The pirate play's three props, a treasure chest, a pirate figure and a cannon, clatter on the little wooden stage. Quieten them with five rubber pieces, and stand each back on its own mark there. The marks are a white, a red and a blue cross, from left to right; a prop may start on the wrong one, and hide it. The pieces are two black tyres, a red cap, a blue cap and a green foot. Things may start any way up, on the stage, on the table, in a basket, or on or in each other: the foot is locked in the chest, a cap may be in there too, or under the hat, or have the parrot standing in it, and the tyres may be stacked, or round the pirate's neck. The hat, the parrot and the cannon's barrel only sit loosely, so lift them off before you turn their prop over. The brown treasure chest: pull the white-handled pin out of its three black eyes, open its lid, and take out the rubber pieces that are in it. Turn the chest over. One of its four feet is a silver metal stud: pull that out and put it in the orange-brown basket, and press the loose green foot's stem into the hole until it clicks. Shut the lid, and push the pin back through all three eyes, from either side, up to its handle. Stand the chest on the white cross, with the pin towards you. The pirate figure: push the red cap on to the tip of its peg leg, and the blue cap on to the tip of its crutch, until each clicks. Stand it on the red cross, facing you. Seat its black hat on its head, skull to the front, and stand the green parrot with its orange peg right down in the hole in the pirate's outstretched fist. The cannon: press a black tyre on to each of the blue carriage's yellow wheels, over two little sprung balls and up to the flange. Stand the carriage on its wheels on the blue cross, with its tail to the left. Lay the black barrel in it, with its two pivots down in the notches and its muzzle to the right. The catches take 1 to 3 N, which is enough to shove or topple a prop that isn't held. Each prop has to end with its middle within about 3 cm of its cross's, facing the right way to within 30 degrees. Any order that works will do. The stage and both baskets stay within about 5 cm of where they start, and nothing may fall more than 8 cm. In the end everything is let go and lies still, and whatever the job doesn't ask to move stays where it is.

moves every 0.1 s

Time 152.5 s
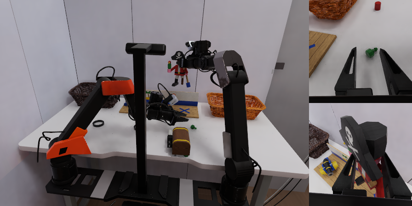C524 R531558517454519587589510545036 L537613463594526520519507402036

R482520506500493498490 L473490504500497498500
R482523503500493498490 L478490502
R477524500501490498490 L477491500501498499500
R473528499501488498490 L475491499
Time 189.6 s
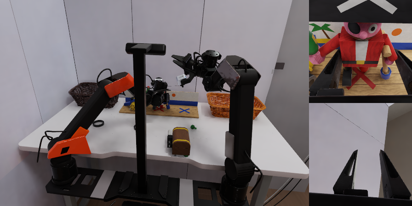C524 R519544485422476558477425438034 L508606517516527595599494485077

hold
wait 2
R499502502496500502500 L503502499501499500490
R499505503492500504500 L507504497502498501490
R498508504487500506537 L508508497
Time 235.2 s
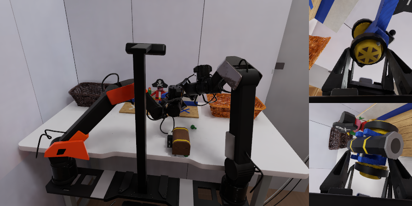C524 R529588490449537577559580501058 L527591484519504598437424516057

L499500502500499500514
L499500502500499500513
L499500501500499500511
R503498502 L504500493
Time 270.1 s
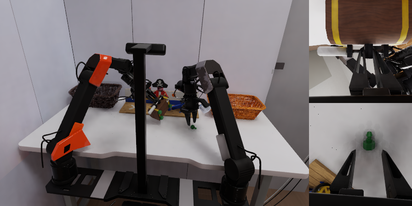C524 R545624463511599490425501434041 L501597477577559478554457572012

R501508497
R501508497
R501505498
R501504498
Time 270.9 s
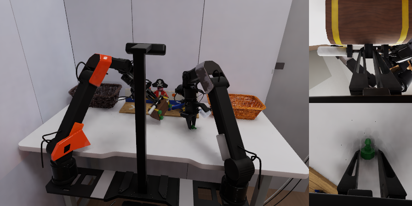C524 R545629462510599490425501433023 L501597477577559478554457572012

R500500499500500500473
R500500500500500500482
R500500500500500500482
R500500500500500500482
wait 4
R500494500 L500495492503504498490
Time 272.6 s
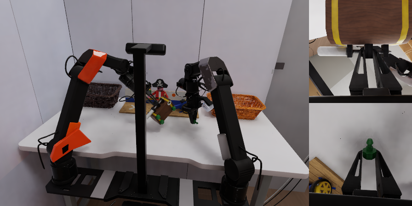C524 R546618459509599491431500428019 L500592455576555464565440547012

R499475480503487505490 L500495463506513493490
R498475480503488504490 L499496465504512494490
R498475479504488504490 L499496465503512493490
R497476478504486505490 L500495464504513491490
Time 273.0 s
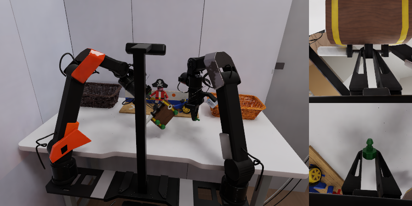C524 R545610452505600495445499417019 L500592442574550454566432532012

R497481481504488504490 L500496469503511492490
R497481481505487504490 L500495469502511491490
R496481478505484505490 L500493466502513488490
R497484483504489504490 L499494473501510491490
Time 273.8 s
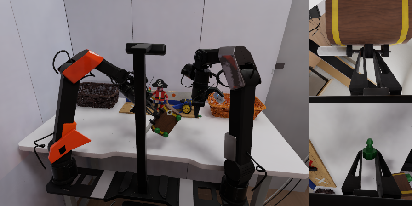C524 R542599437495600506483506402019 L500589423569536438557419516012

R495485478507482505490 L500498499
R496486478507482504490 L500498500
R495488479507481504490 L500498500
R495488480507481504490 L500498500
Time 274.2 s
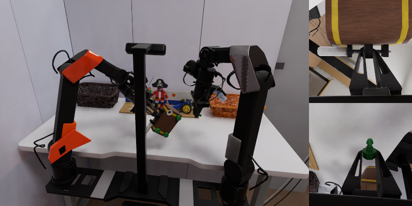C524 R540594430489599513509514401019 L500589423570536438556419516012

R495490481507481504490 L500498500
R494490481507482504490
R494491482508482504490
R494492483508481504490
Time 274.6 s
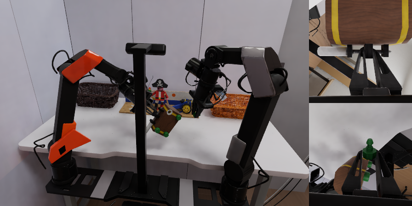C524 R538591424481597518533523409019 L499589423570536438556419516012

R494492484507481504490
R494493484507481504490
R494493485507481504490
R494494485507482504490
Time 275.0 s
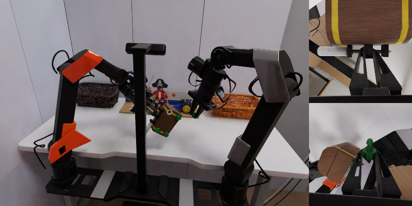C524 R535589418472594520555533423019 L499589423570536438556418516012

R492494486507482504490
R492495486507481503490
R491495487507481503490
R491495487507481504490
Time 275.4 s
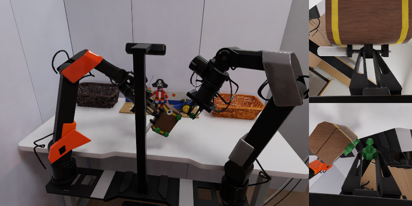C524 R531587413463591521571541444019 L500589423570536438556418516012

R490495488507481504490
R491495489507482503490
R489496489506481503490
R488496489506481504490
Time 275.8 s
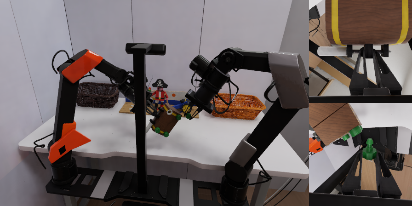C524 R527585410455587518582548468019 L500589423570536438556418515012

R487497490506481504490
R487497490506481504490
R485498491505482503490
R484499492505482503490
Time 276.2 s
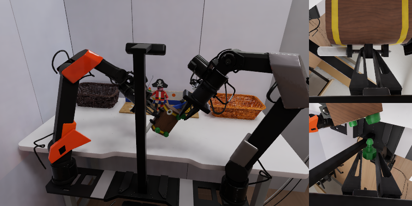C524 R522584406447584513584554495019 L500589423570536438556418515012

R482500494504482503490
R483502496503484502490
R486503498502488501490
R490503503501493500490
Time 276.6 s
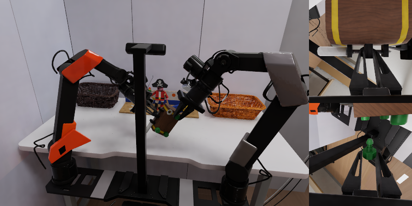C524 R516584405443582506581556514019 L500589423570536438556418515012

R493502506500497500490
R494501507
R494500508500499501490
R494500507500498501490
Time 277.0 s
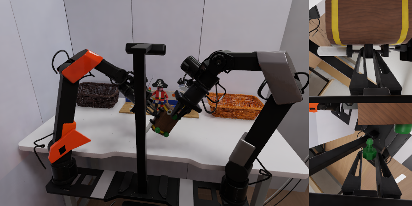C524 R515584407442582504581556517019 L500589423570536438556418515012

R495501508500498500490
R496500506
R497500503
hold
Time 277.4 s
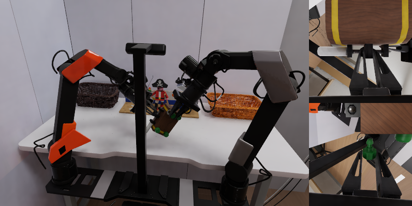C524 R513584409442582504581556518019 L500589423570536438556418515012

hold
hold
R498501503
R497502505
R498502505
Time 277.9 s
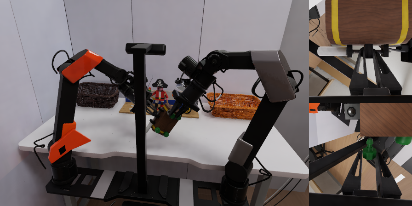C524 R513585409443582503581556518019 L500589423570536438556418515012

R499501503
hold
hold
hold
R498499503499500500490
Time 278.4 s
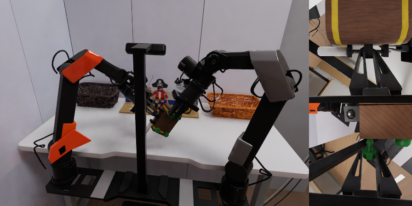C524 R513585410442582503581556518019 L500589423570536438556418515012

R498499505
R498500507
R498501507
R498500507
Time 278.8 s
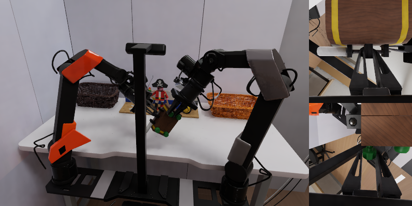C524 R512585412442582503581556518019 L500589423570536438556418515012

R498500507
R498500507
R498500508
R498500506
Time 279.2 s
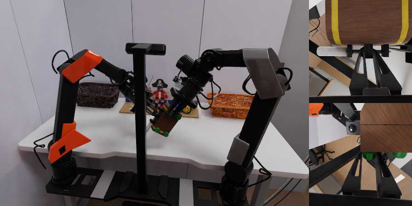C524 R512585415443582502581556518019 L500589423570536438556418515012

R498501506
R498500506
R498500505
R498500504
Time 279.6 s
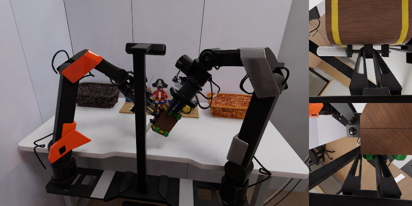C524 R511585415443582501581556517019 L499589423570536438556418516012

R498500504
R498500504
R498500503
R498499503
R499499503
R499499503
R499499502
R499499502
R499499502
R499499502
R499499502
R499499502
R499499502
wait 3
R499500502501501500514
R499499502501501500513
R499499501501500501511
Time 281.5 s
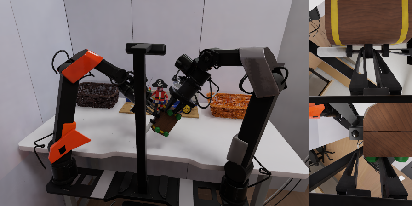C524 R511584417442582503581556518030 L500589423570536439556418515012

R502501498
R502501499
R502501499
hold
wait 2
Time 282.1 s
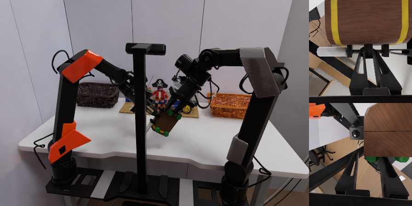C524 R511584416442581503580557518031 L500589423570536439555418515012

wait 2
R507493498
R512485497499499499500
R515479497
R514476498 L499502502
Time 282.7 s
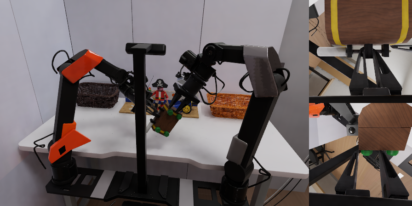C524 R515579417443582503581555518031 L500588422569535437555418515012

R508484497 L498502508504497503490
R503494494 L496502515507494505490
R500499493497498500500 L495499522511491506490
R500500493497498500500 L493497528514490507490
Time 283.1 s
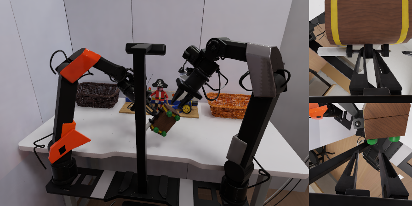C524 R517576418443582505581556518031 L498590426570547446561422511012

R500500493497498500500 L490495531515489508490
R500501493497498500500 L489496533515489509490
R500501495 L487496535515489509490
R500501497 L486496537515489509490
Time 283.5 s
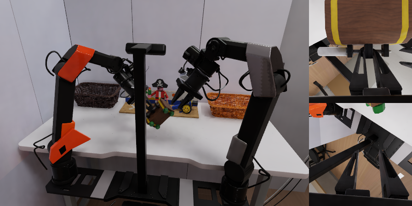C524 R517576416442582502581556518031 L494589438568565466570429505012

R500500498 L484496538515489509490
L482495539514489509490
L489496526509493506490
L488497526509493506490
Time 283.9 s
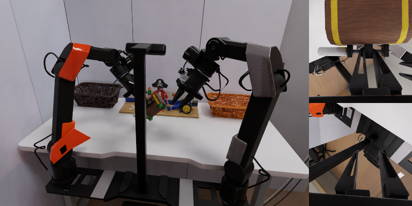C524 R517577416442582502581556518031 L488588449564575484576436502012

L483499532510492509490
L486499527508493507490
L486499529508492506490
L481500533510492509490
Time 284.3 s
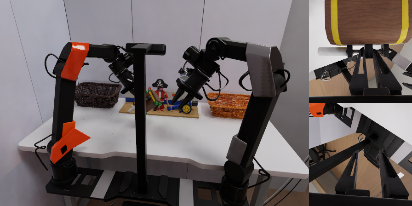C524 R517576416442582502581556518031 L483587458557582498582443501012

L484499529509493508490
L483499530509493508490
L480500533510493510490
L481499531509493508490
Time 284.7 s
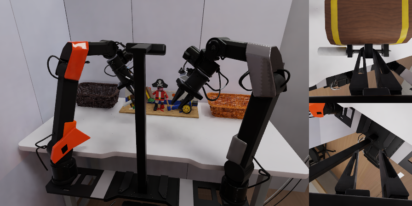C524 R517576416442582502581556518031 L477586469547587513588453501012

L481499532508494508490
L478500534509494510490
L480500533509494509490
L480501532509495510490
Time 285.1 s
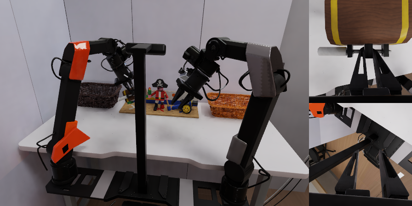C524 R517576416442582502581556518031 L470586479536590525593463501012

L478501535511496511490
L481501532509496509490
L483502533510497510490
L483502538513499513490
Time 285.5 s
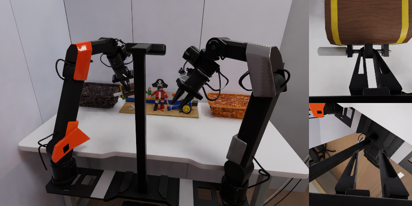C524 R517576416442582502581556518031 L464586490523590538597476498012

L487502529509498509490
L494504527509500508490
L496506531513503510490
L503517533514503510490
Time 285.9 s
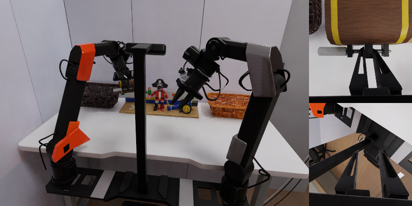C524 R517576416442582502581556518031 L462587501515585551599488491012

L507527527512503509490
L507525518508503507490
L504529512505501504490
L502528510505500503490
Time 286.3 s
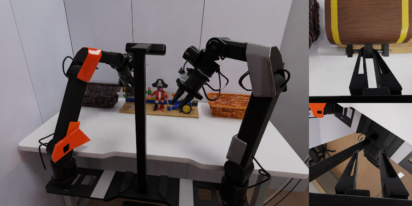C524 R517576416442582502581556518031 L466598507512580559599496485012

L500528508503500503490
L500523506503499502490
L498513507503498501490
L497511505
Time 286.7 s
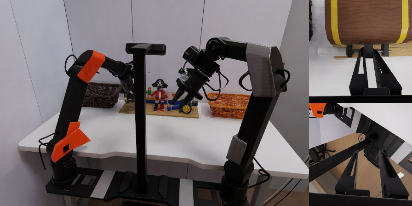C524 R517576416442582502581556518031 L467606508511579560599498484012

L497510505
L496511504
L496510504
L496508505
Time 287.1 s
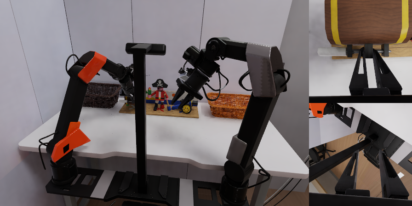C524 R517576416442582502581556518031 L467609508511579560599498484012

L496507505
L496508505
L496507505
L496504505
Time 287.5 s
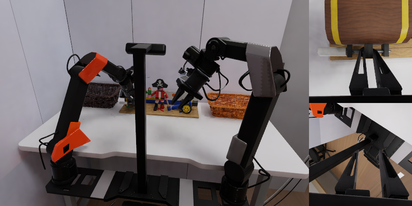C524 R517576416442582502581556518031 L467612508511579560599498484012

L496501504
L496499505
L496499505
L496499505
L496499505
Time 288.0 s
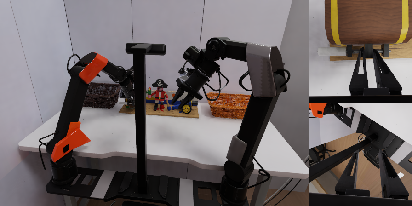C524 R517576416442582502581556518031 L467612508511579561599498485012

L497499503
L498500502
hold
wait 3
L499504502499500501490
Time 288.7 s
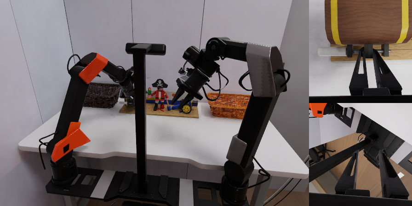C524 R517576416442582502581556518031 L467612509510578561599499485012

L497509503498499502490
L498510502
L499510500
L500505500500500500514
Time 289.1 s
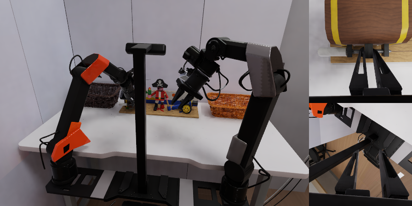C524 R517576416442582502581556518031 L467615510509579561599500486012

L500503499500500500514
L499503499499500501511
L499503497
L499503497
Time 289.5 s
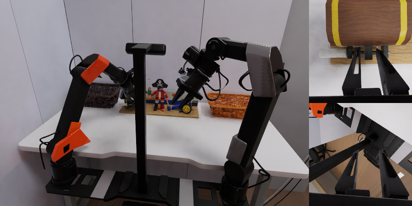C524 R517576416442582502581556518031 L467614510509578562599500486024

L499503497
L499503498
L499494492
L499485485
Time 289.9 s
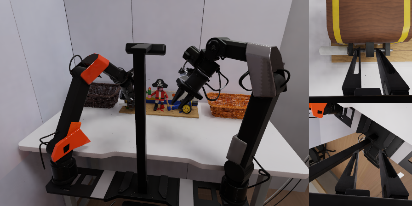C524 R517576416442582502581556518031 L466614508507580560599501486024

L499475481
L500469479502501498500
L504467477507504496540
L508464476513507494540
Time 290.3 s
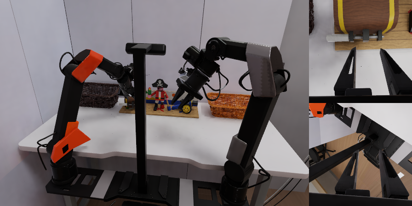C524 R517576416442582502581556518031 L466605501511576564599499483047

L512468476516509493532
L512472478517509492513
L511478480517508492505
L510482481517508492500
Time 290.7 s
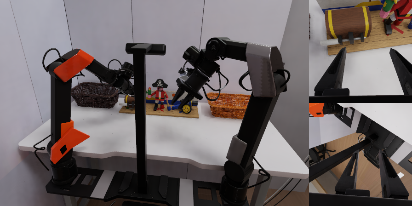C524 R517576416442582502581556518031 L472595493527558577596495471070

L509484481517507492500
L508485482517506492500
L508485482518506493500
L507485482518505493500
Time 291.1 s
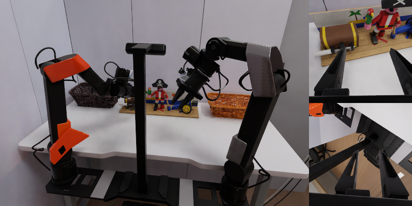C524 R517576416442582502581556518031 L475589487538534586592493461070

L506484482517505493500
L505484483517504493500
L503485486515503494500
L503489489512502496500
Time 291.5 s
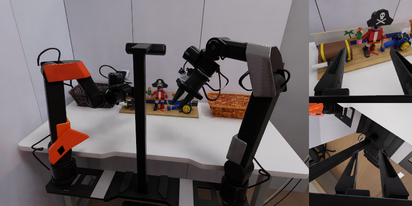C524 R517576416442582502581556518031 L477581481545510589589494456070

L502498495506501499500
L502503498
L501503499
hold
